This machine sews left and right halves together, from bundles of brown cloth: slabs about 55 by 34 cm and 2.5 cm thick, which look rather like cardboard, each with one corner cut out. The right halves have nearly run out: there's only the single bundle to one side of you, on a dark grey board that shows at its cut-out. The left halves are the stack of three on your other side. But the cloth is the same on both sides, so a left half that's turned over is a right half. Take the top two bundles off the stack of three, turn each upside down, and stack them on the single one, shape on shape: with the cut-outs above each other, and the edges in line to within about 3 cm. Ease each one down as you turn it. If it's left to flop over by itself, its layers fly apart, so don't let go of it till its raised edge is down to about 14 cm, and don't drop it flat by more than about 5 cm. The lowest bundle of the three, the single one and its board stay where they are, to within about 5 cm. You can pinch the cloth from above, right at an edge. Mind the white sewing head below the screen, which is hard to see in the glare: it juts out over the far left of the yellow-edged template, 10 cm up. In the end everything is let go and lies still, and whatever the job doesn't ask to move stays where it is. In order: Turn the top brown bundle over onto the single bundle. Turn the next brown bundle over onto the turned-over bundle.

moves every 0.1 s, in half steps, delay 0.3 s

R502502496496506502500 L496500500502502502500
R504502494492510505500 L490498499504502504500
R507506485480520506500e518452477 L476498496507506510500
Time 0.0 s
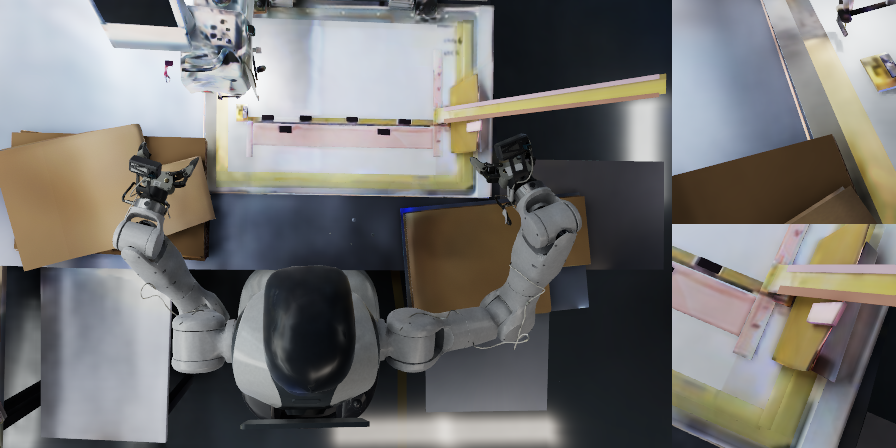C593 R609786297473559576593495537121e624801189 L410812298525523594596504473121e422843182

R508510477473532508500e524430472 L465498495511508515500
R518514469463546509500 L450498496516508523500
R517518461455554514500 L439498495516510529500e438480471
R521520456451562514500 L429496493515508533500e423474470
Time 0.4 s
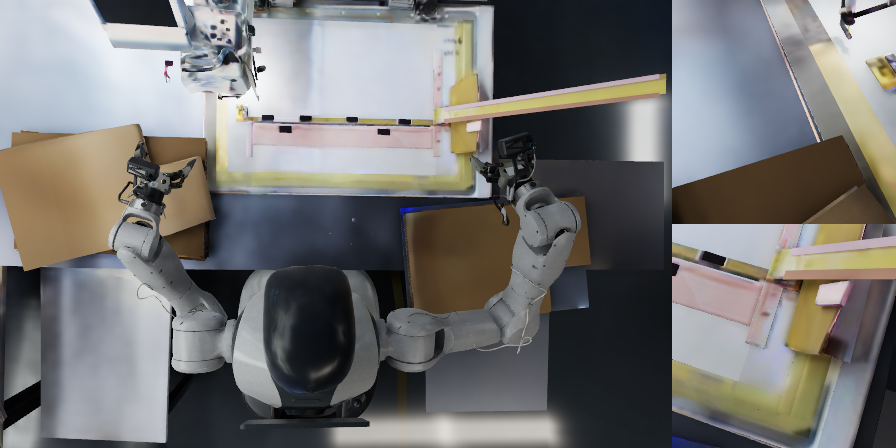C593 R610787295478565573597504526121e625796188 L408811298528520594595511470121e420842182

R526520452449568514500 L425502494513508537500
R530522452453566512500 L426502498509506535500
R532522451457564509500 L422498500505502536500e407450469
R528524452463560511500 L426504500493504541500e393432466
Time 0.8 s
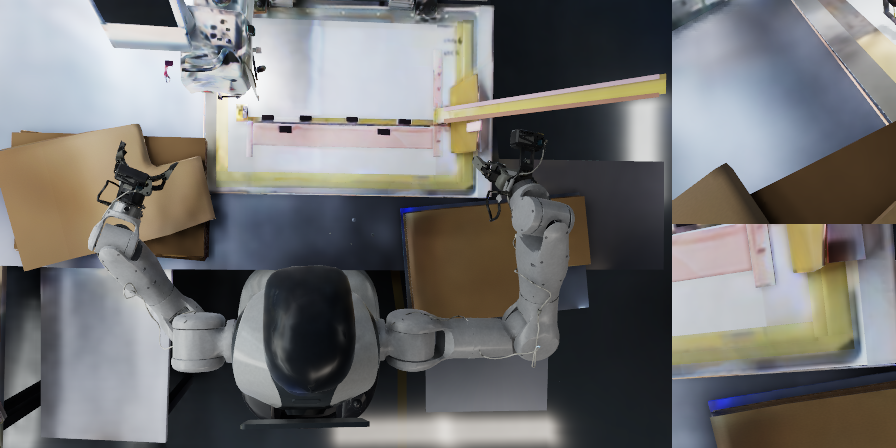C593 R613791287495584554596519480121e628776184 L396809297531514594587535465121e408838178

R532522451469558510500 L426514502483504541500
R532520451477554510500 L428510508477502540500
R532520451483552509500e420342472 L427510512471502538500
R546518440487556507500e417360466 L431516513461504539500e394358504
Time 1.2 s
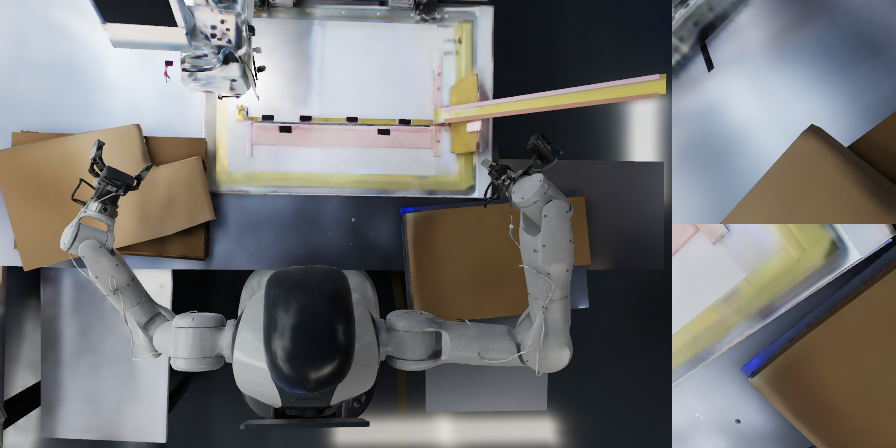C593 R618797277504596527574515435121e625755183 L381809297530522593573558463121e392828174

R555520432491562509500e427394466 L429520516455504540500
R555522430497554512500e452440454 L429526520445508542500
R547522432501542514500 L427528522439510541500e448264576
R532520445505532516500 L429526520439510539500
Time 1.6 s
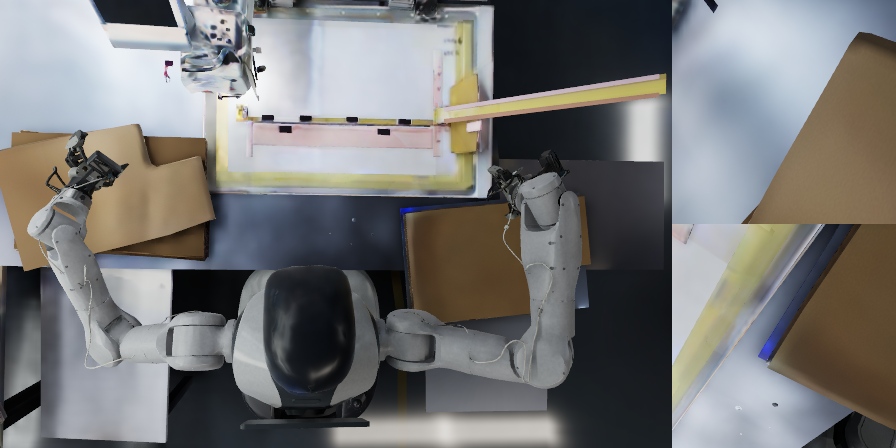C593 R621802269500599516549514414121e616736179 L367811299522549584555565447121e373804176

R523518454509526517500e490498455 L429530518439510537500
R517518463507518515500e484490469 L437530513446508532500
R521512464505514512500 L451528512456508525500e590416646
R512508479503508508500 L464522503469506518500
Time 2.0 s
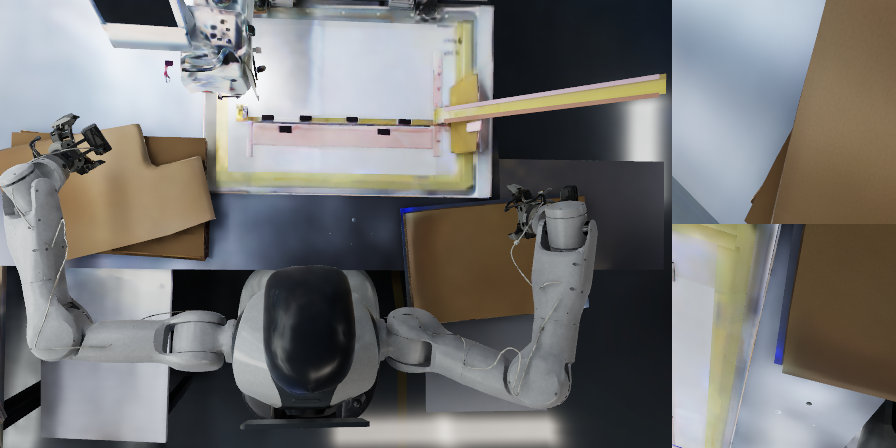C593 R629806257493598519521520404121e611731170 L354814304511582556534550420121e367762193

R505504488502506506500e480478504 L468512500481502516500
R502500496e481476510 L484510497490500507500
R507502489 L492506497
R502502496
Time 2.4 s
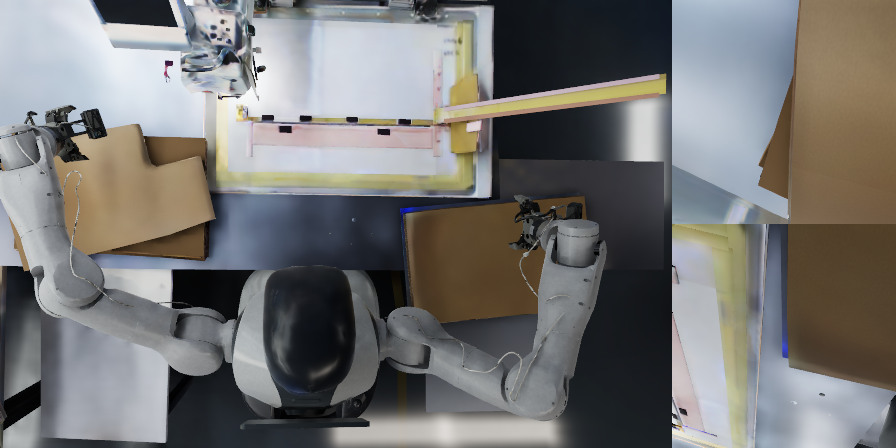C593 R632809252487596524511525404121e610730166 L346818307501594533523532408121e380743217

hold
hold
hold
L492506501500500500460
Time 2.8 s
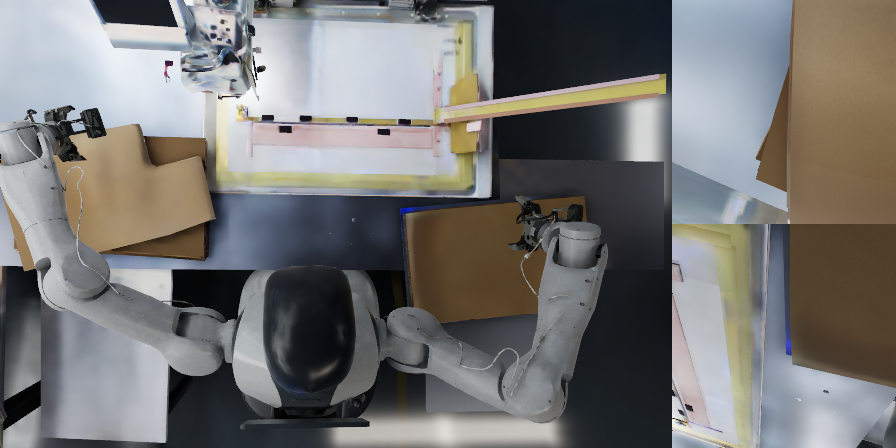C593 R632809251487596524510525404121e607728166 L345819307499595530522530407121e382743220

L486514501500500500460
L470534504500502500460
L458548507500504500460e514546545
L456560503498502500460e514552545
L460562497496500502473
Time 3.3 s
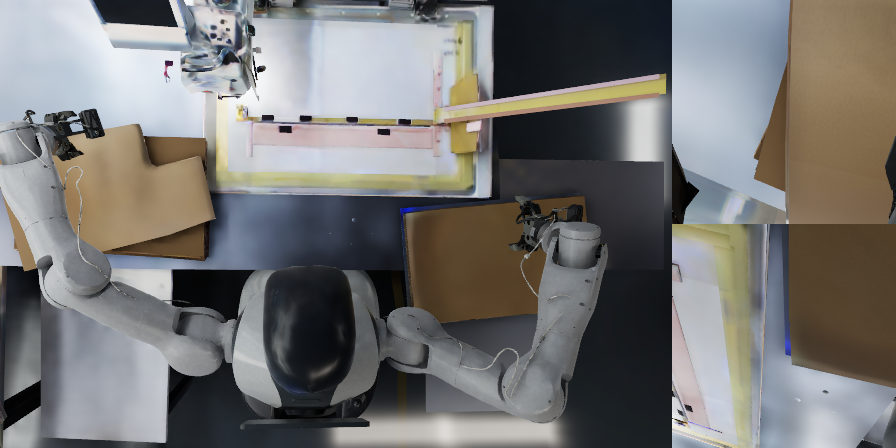C593 R632809251487596524510525404121e607728166 L343821307499595530522530407084e383745222

L476546498498500502488
L492526501
L500508504
L502502502
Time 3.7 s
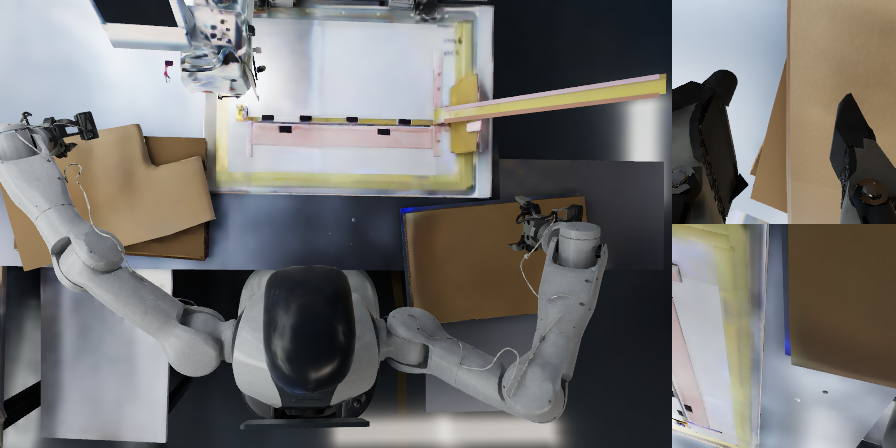C593 R632809251487596524510525404121e607728166 L335831308500596529521529407038e384755229

hold
L502500504
hold
hold
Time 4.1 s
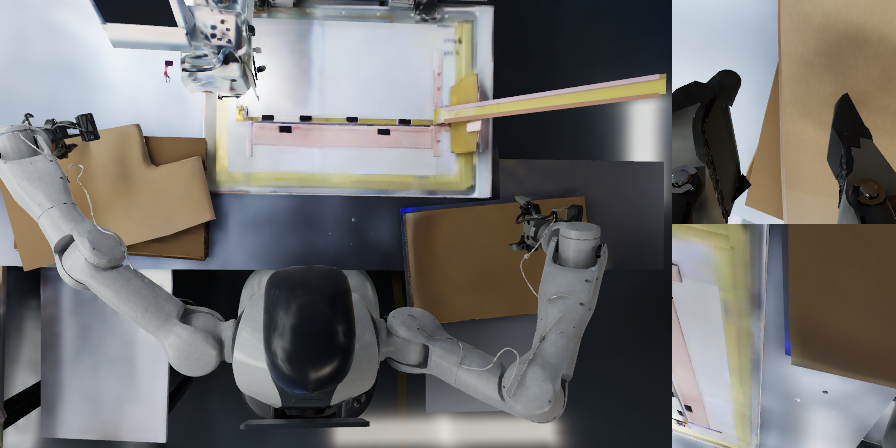C593 R632809251487596524510525404121e607728166 L335834307499596529521529406036e384757230

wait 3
L502504504
L502508506502498498500
L500512504
L498514500
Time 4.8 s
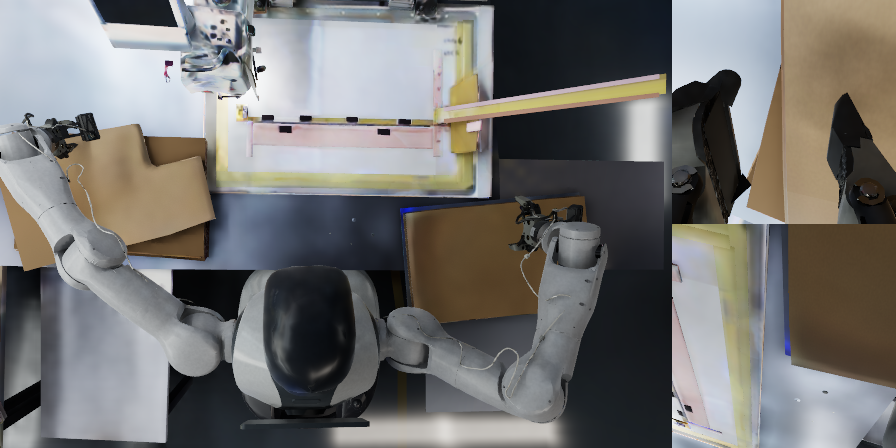C593 R632809251487596524510525404121e607728166 L335834308500595530521529407036e384757230

L498512498
L498514498
L498516498
L498514496
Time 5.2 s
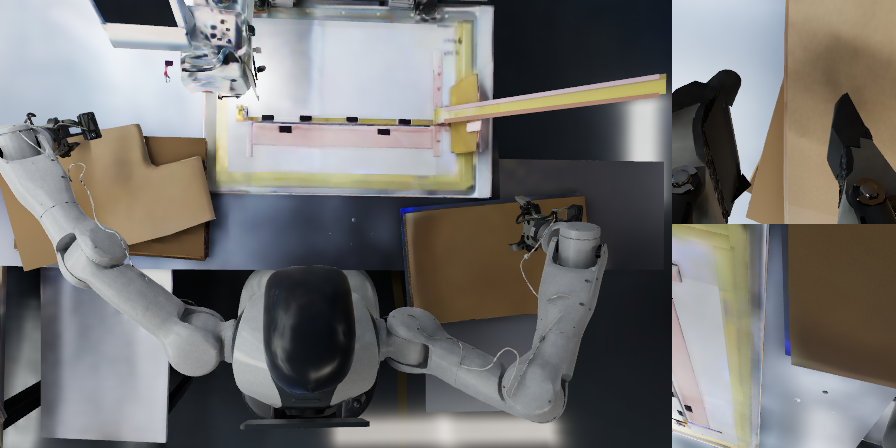C593 R632809251487596524510525404121e607728166 L335836309500595531521530407036e384759230

L498514498
L500500500
L500500500
hold
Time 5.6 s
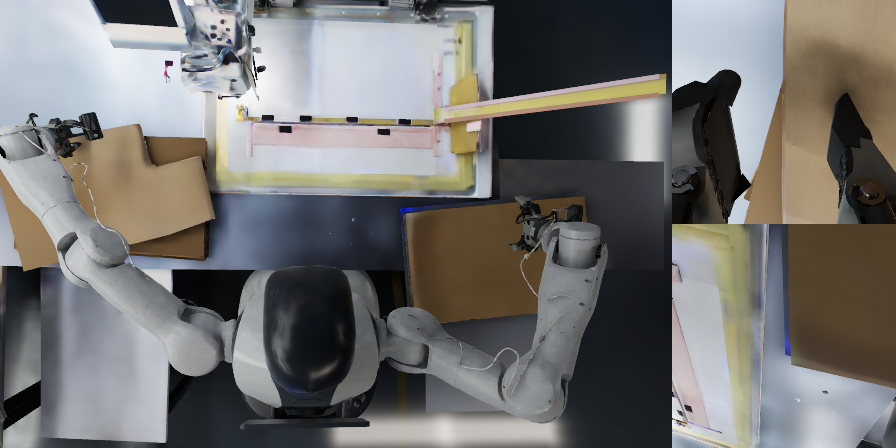C593 R632809251487596524510525404121e607728166 L335838309500595531522530407036e384760231

hold
L500506498500500500464
L500508498500500500464
L500506498500500500477
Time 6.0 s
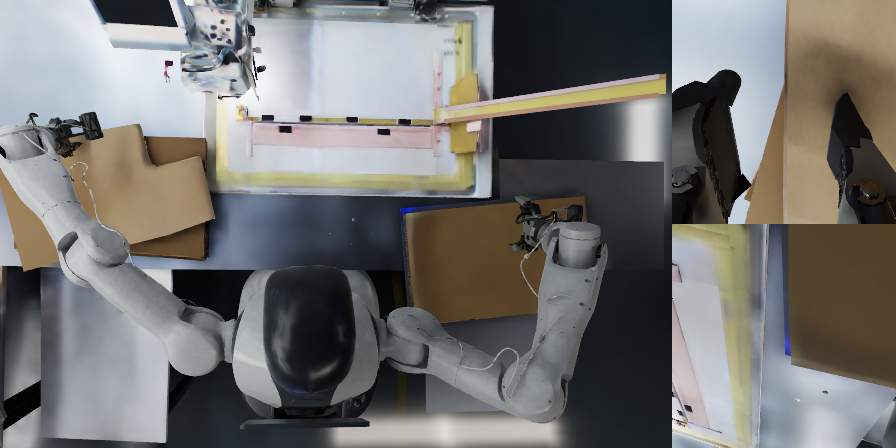C593 R632809251487596524510525404121e607728166 L335838309500595531522530407036e384760231

L498504496498500500493
L498504496498500500493
L498504496498500500493
L498504496
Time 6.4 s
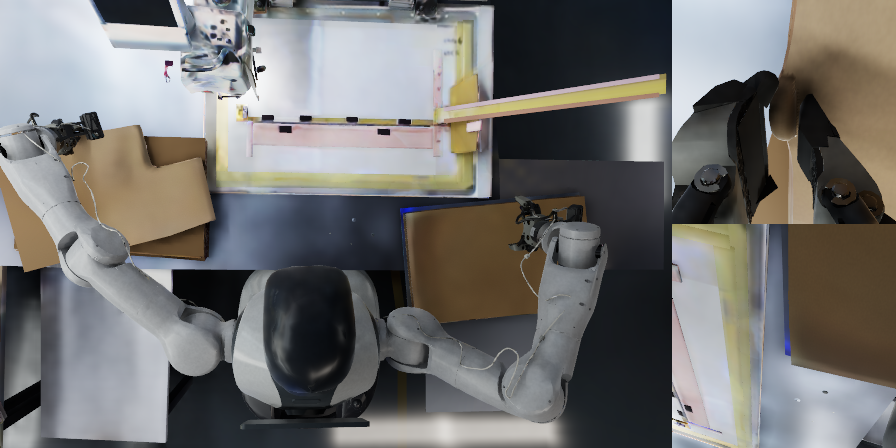C593 R632809251487596524510525404121e607728166 L336838310500595531521531407008e384760231

L498502496
hold
hold
L500488498
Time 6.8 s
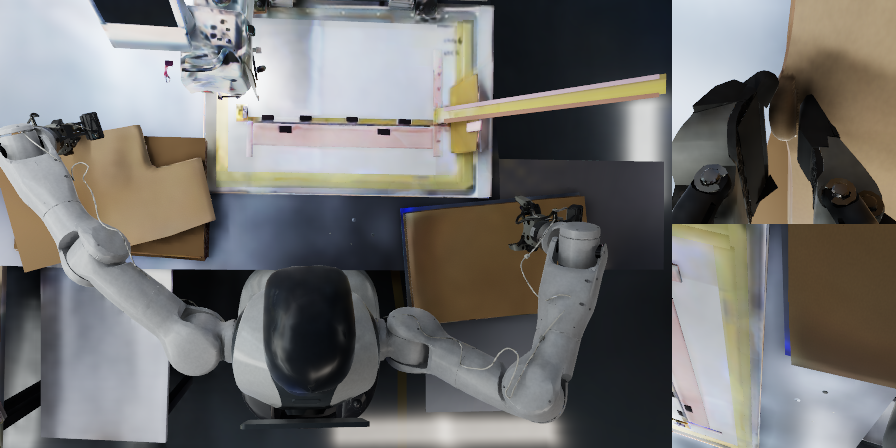C593 R632809251487596524510525404121e607728166 L336838310501595531521530407008e385761231

L500474496502498500493
Re479474520 L501436492508500501493
Re472466526 L503408488514500501493
R504502494 L508374475524500504492
L513356467530500504492
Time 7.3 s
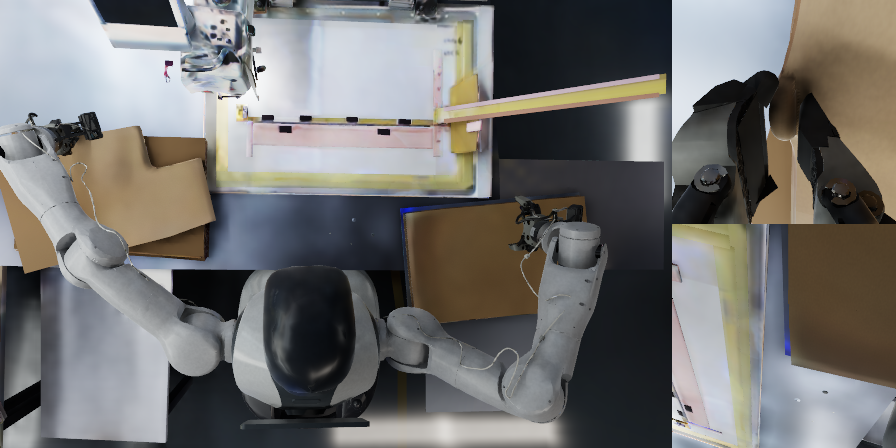C593 R632809251486596525510526404121e607727167 L336835309500595531521530407008e384757228

R498500504e478476524 L522348452536502503492e480408343
R498500504e472472528 L528350442540502505492e493426336
R504500496 L526356422540500505492
L529358409541502507492
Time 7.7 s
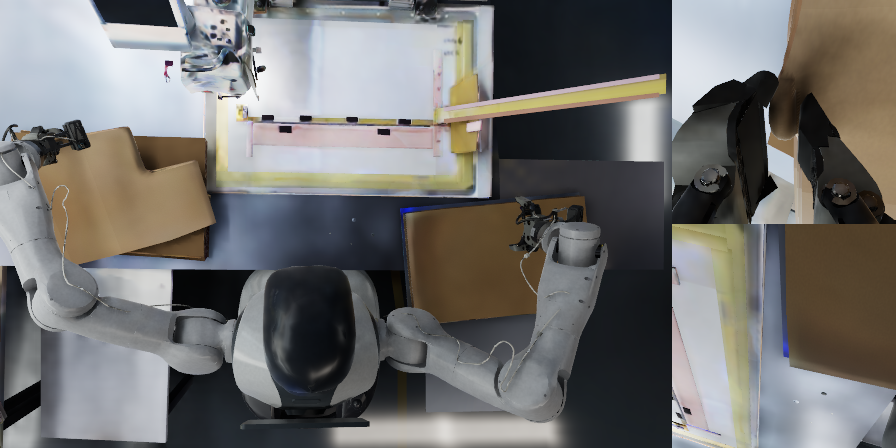C593 R632809251487596524510525404121e604724169 L336812302495590544520544413008e378739207

L532368393543502507492e544468316
Re480482522 L531382385541500507492
Re480482522 L529402377539498505492
R504500498 L532414371539500505492
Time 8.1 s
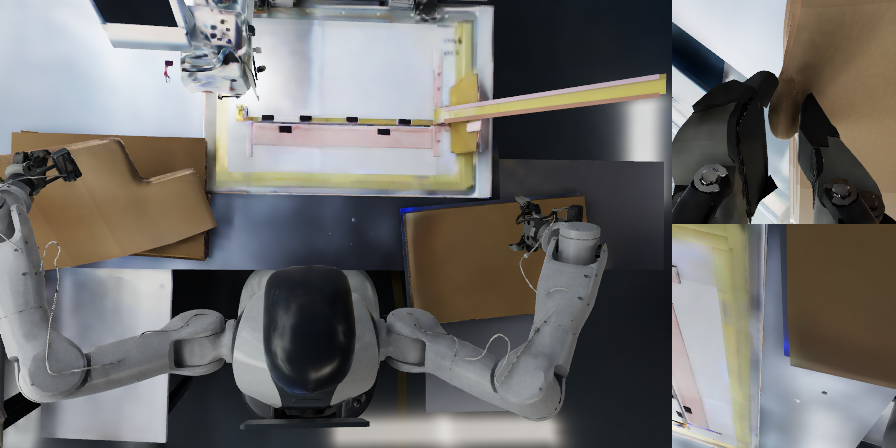C593 R632809251487596524510525404121e602721172 L341787286492575565516566426008e381728175

L532432365535500505492
L532444363533500506492
L529462377524498504492e590568393
L526476394518498503492e580566418
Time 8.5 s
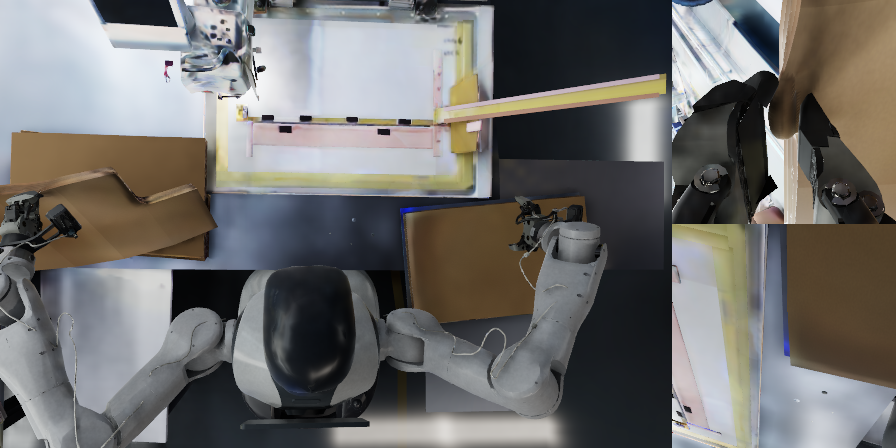C593 R632809251487596524510525404121e600719174 L347768261488555583511583446008e396728142

Re489490513 L522480424512500501492
Re489490513 L514484443508500499492
L510480469
L505472490
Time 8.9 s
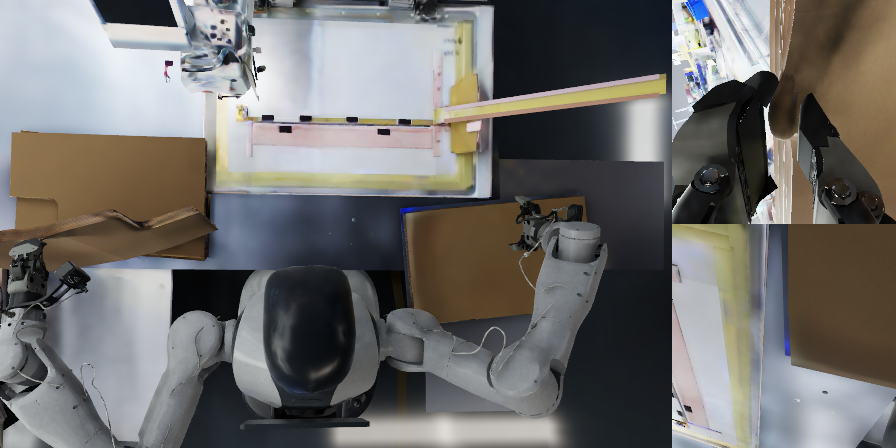C593 R632809251487596524510525404121e599719175 L352761237486542590509591459008e413739122

L505468514
L504464528
L518474549
L531480562
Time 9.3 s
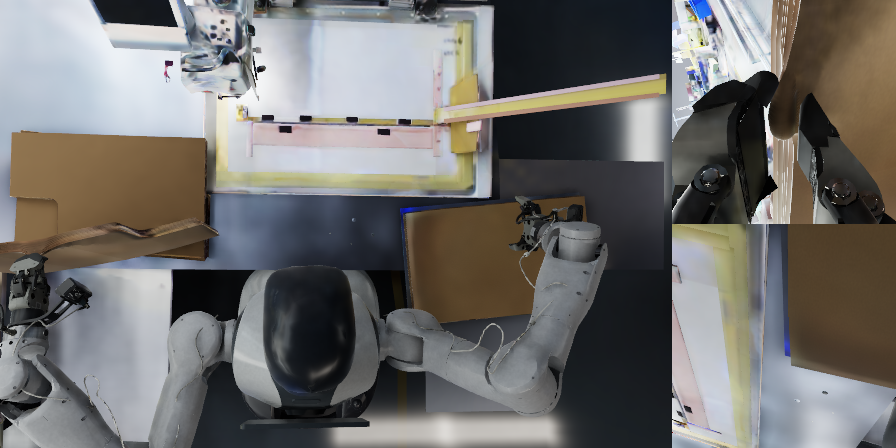C593 R632809251487596524510525404121e598718176 L354758232487541590510591460008e418740120

R492496507502500500500 L556488582502506502492
R485494515506500500500 L570490597502506502492
R467484535512498501460 L593492617502508500492
R454474550518498503460 L606492628502506500492e446462556
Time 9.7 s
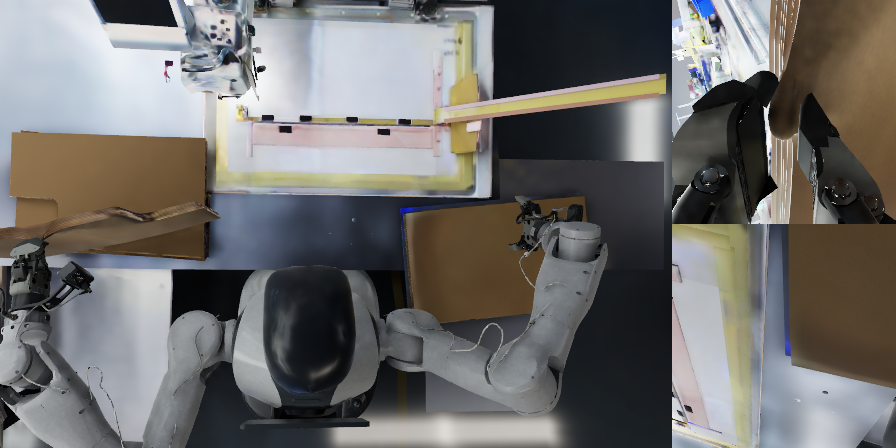C593 R632809251487596524510525404121e598718176 L357755241486541590510591460008e415736123

R433464569524498502460 L631494634500508502492e441456571
R420460582530498502460 L647492635502508502492
R399456590532496502460 L662494620502510502492
R383454589532498504473 L667498605500510502492
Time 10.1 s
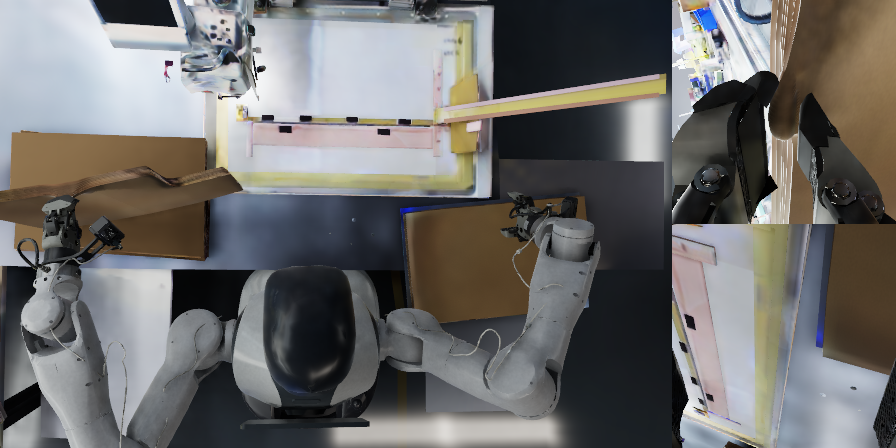C593 R625805259486593534509535407084e597717174 L375755265487541590510591460008e407728133

R368454588532496504489 L667496587500508502492e485448614
R364456585532496502500 L668496573500508502492e499452614
R359458575530496502500 L669490555498508498492
R358462563528496502500 L668488543492506499492
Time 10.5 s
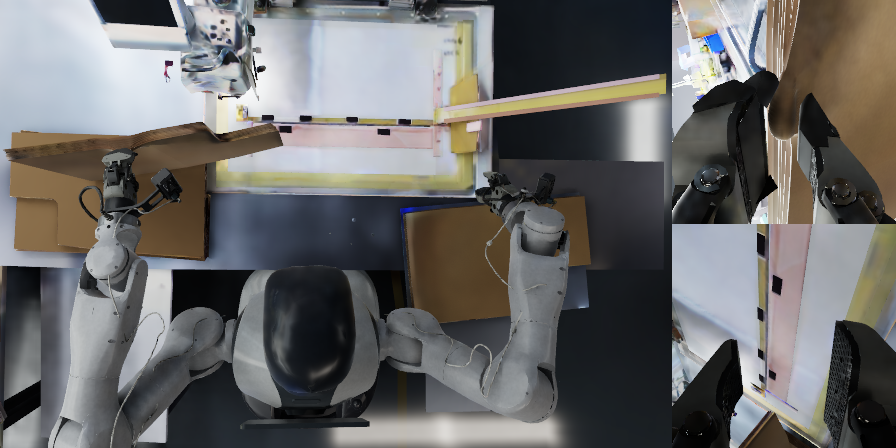C593 R605796278484582555507557418038e595717172 L405755288490541590508591459008e402716153

R359464549530496502500e493494517 L665488527480506498492
R360466537530496502500e496496520 L664488515470506496493e563470587
R355464521530494504500 L649490511461506493492e559482592
R356464509530496502500 L639496509455506489492
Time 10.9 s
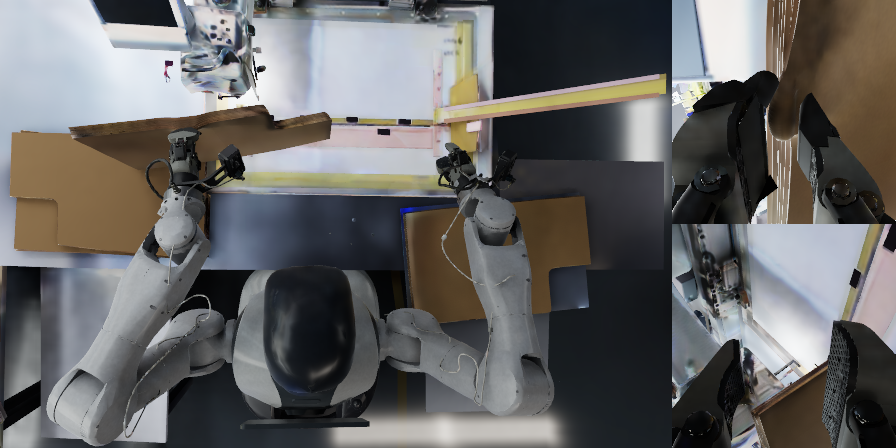C593 R578785294483566573506575434037e592714175 L438756297493549587508587451008e409706173

R357466499528496502500 L615498513453504492492
R357468491528494502500e488494547 L599500512455502491492
R359468487528496500500e489498561 L579500514463500493493
R354468483528496504500 L567500511469500494493e540524581
